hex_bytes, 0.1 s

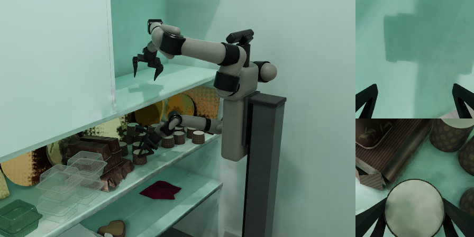R -184 804 1716, -70 71 -9, -14 -1 99, 61. L -150 428 1734, -25 96 15, 96 22 20, 89. Camera 858, 0 34 94, 100 0 0

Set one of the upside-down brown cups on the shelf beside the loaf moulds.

7F67F6804800800800564800800800800800800029
